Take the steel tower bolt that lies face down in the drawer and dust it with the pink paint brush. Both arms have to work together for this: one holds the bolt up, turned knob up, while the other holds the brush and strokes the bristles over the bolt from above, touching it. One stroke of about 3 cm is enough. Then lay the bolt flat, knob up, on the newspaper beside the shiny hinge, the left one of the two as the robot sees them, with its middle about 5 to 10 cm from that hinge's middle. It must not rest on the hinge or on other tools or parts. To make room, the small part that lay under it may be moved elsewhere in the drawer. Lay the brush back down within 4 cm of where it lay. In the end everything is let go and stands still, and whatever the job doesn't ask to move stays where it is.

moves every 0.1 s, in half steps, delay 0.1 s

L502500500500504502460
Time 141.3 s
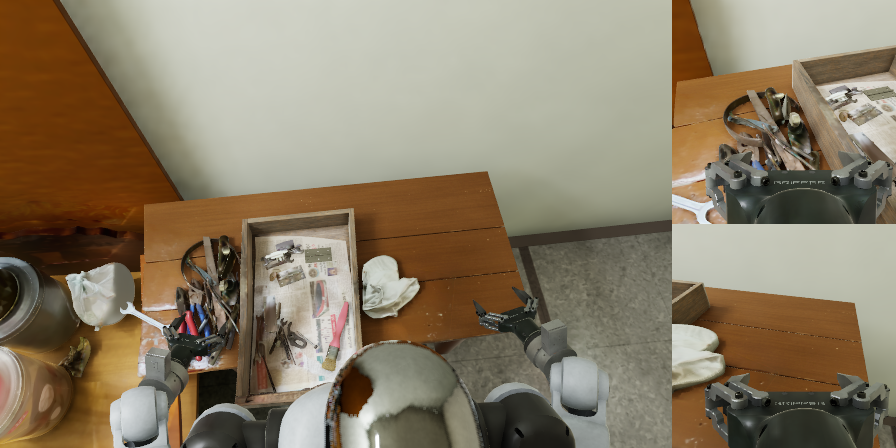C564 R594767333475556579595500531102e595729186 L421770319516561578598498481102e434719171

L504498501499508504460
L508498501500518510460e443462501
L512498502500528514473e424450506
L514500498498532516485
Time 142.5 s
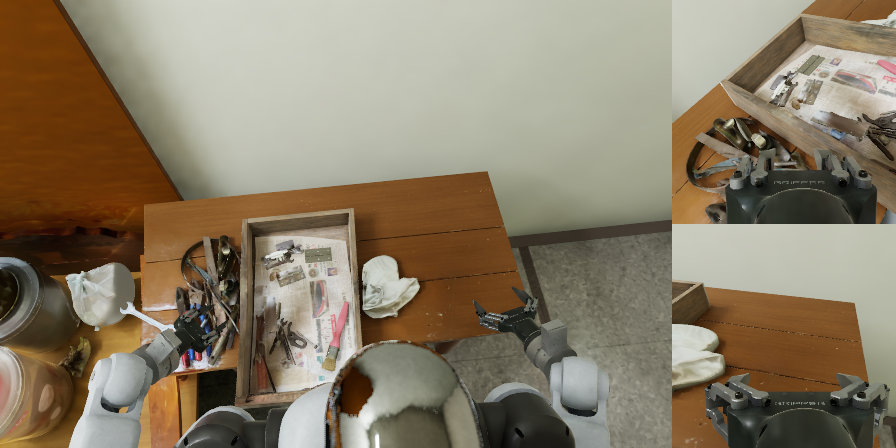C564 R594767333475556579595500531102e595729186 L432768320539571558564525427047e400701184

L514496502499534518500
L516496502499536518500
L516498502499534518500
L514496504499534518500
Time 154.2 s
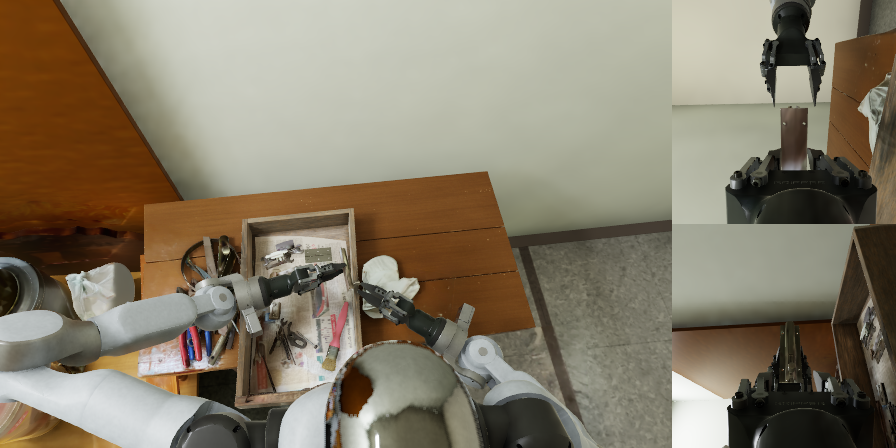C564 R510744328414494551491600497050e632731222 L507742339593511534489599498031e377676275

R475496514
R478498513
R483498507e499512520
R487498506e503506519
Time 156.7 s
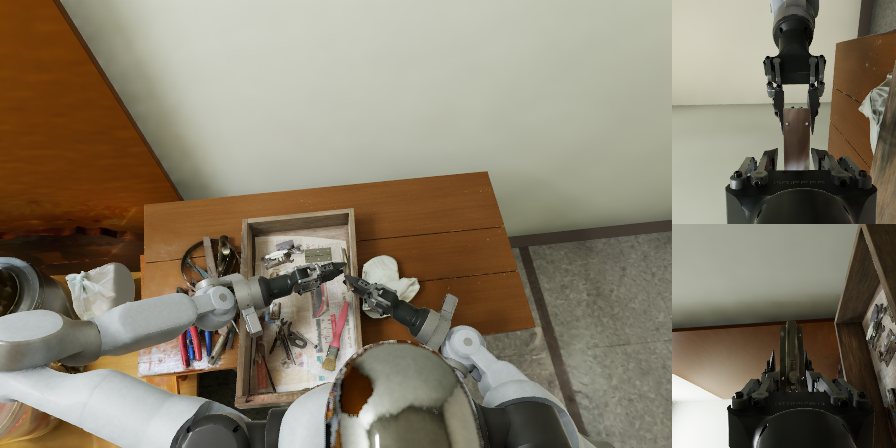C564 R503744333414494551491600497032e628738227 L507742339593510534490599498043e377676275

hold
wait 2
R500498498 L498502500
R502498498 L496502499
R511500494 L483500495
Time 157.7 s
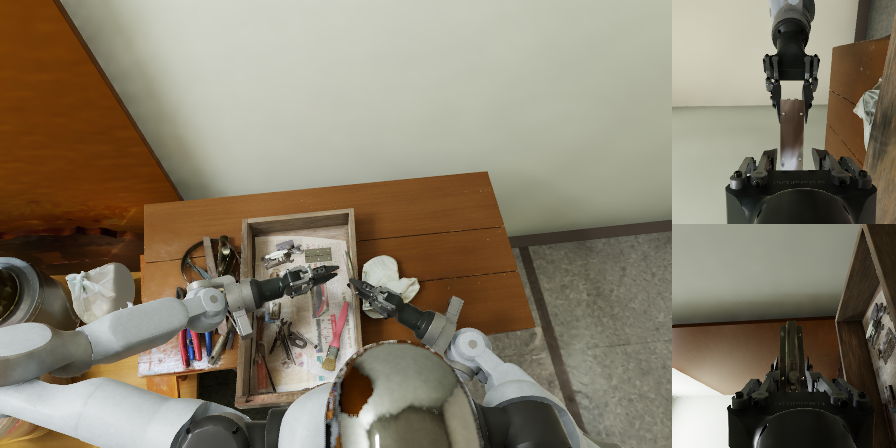C564 R507743329412493548493600500032e633733227 L501743336594514532486599497035e375675268

R525520484520486477490 L494518487495514521500
R525518484522484475490e549450538 L500520486494516523500
R526518486524484473490e548446542 L502518488494516523500
R525518484524484473490 L502518486494518525500
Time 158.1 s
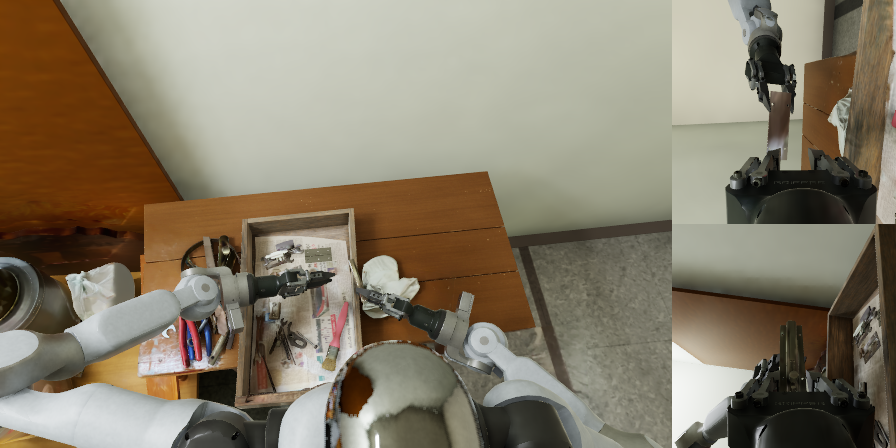C564 R511747325407502537509598516032e641725232 L500748333593531520469595494033e375672266

R525516486524484475490 L504516486494518525500
R523514485526482476490 L504518486494518525500e514462539
R523514485526482474490e535442538 L504520486494518525500e519456546
R525516486524484473490e535438538 L500524488494516525500
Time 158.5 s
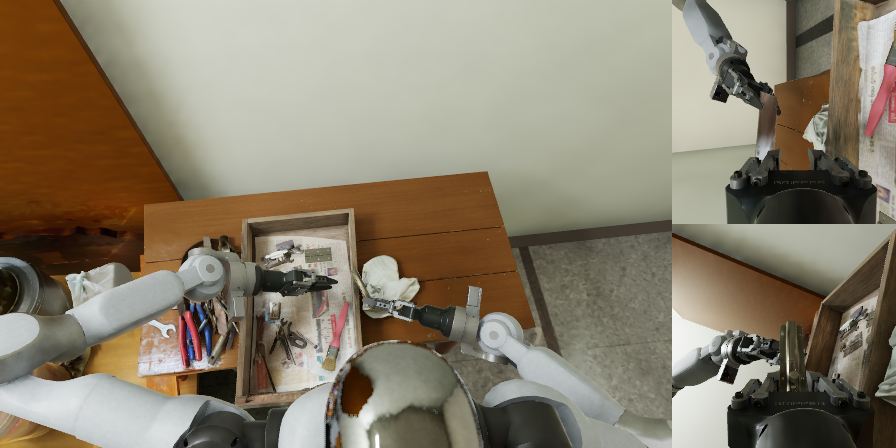C564 R515750321405512528521592533032e646716237 L501752330588547508454589495033e377667272

R523516481524482473490 L498524486494516525500
R523514483524482475490 L500524486494518525500
R523512485526484476490 L500522488494518525500e543444561
R523510485526484476490 L500522490494518525500e551440563
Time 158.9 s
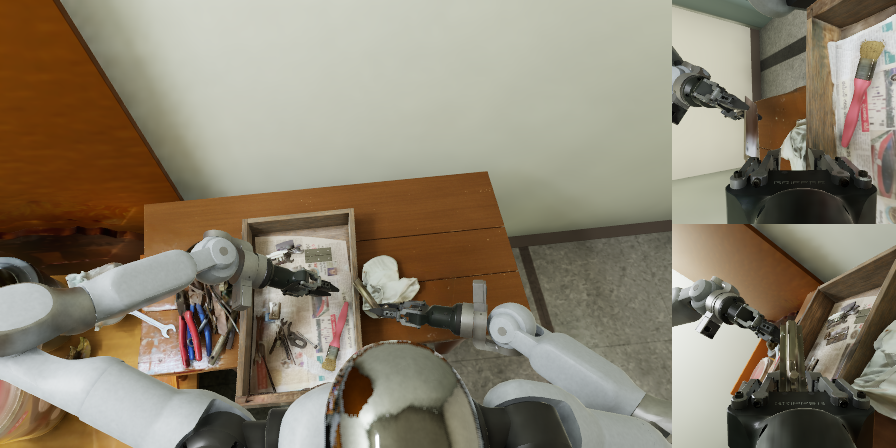C564 R520755317406527519533577554032e652703244 L501757327577564494436577498033e384657283

R521512481524482475490 L498524488494518527500
R521514483524482473490 L498526488494516527500
R521512483526482474490 L498524488494516525500
R521512481526482476490 L500522488494518525500
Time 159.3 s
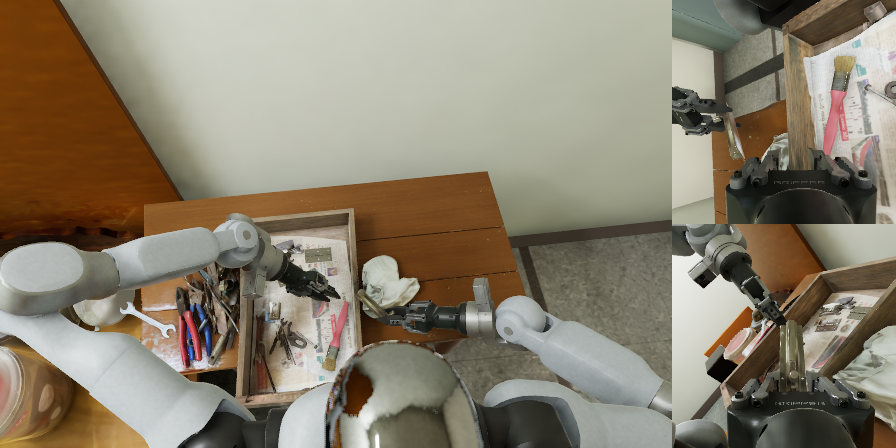C564 R524758314410541513537559572032e655689251 L501763323562576481423563503033e396647296

R521514479524482475490 L500522490494518525500e584446558
R523516479522482473490 L502520490496518526500e593448555
R522516477524482473490 L498522490494516527500
R522518475524482473490 L498524488494516527500
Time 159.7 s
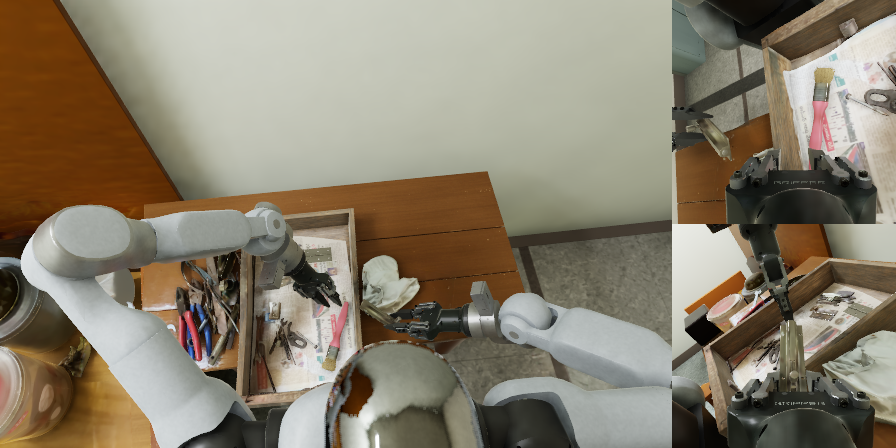C564 R529760311416553512537541584032e656671260 L501767321546584472414550510033e411639305

R522516477522482475490 L497524491494518525500
R519512481522484477490 L500522490494518523500
R517510484520486479490 L501520492495514519500
R512508486515488484490 L501514492496510515500
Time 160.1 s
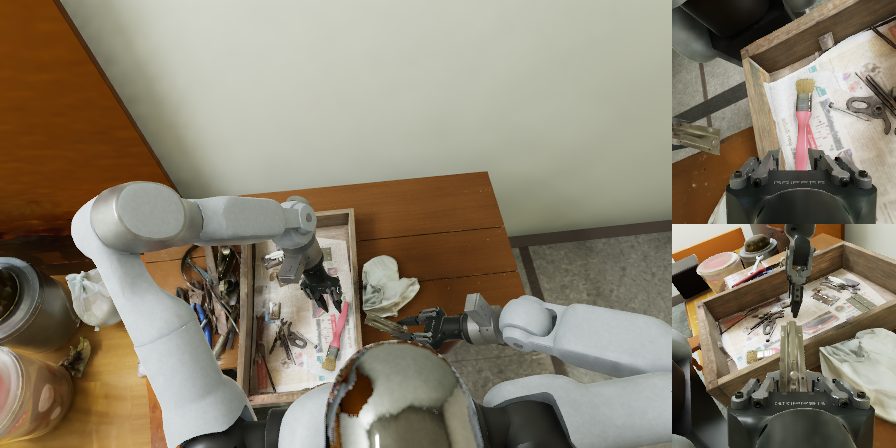C564 R533764307425565512532520593032e652657266 L500771318526589464408535519033e428635313

R511506492512492488490 L499512494496508514500
R511506494512494490490 L499512494498508512500
R509506491510492489490 L499512494498508510500e506520515
R509506493510492489490 L497510493496506510500e473544516
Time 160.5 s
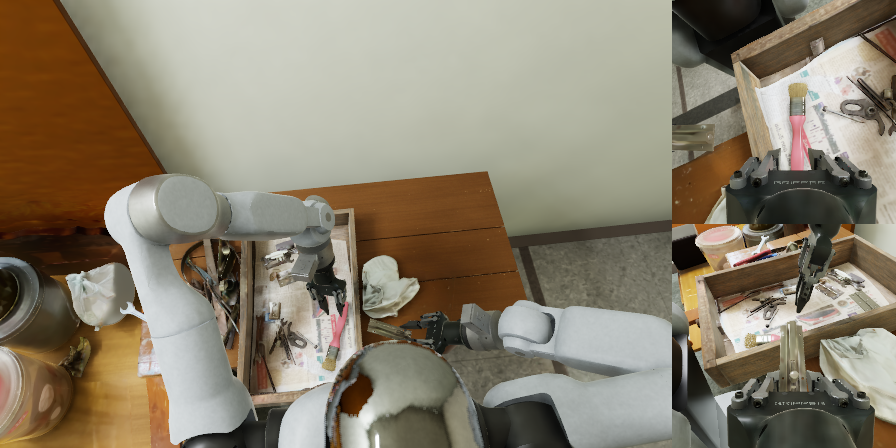C564 R535765304431571513526508596032e650651268 L500774317514591461406525525033e435637317

R507504497507496493490 L503506494495504505500
R505502497505496495490 L507504495495504503500e439582515
R507504497507496493490 L507506495495506505500
R506502501505498495490 L509504495e472556508
